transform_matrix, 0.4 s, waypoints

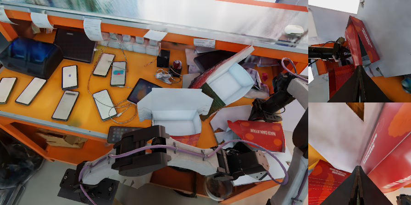R 399 -282 65, -13 33 -94, -95 -31 2, 0. L 239 -235 112, 71 -46 -53, -44 30 -85, 0. Camera -97 37 812, 54 12 -83, 22 -97 0
right matrix: 0.285 -0.950 -0.127 0.399 -0.893 -0.311 0.325 -0.282 -0.349 0.021 -0.937 0.065; gripper: 0.000
left matrix: -0.549 -0.440 0.710 0.239 -0.836 0.300 -0.460 -0.235 -0.011 -0.846 -0.533 0.112; gripper: 0.000

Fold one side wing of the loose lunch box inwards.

right matrix: 0.276 -0.955 -0.109 0.369 -0.899 -0.297 0.322 -0.290 -0.340 0.009 -0.940 0.058
left matrix: -0.550 -0.441 0.709 0.239 -0.835 0.301 -0.461 -0.235 -0.010 -0.846 -0.533 0.112
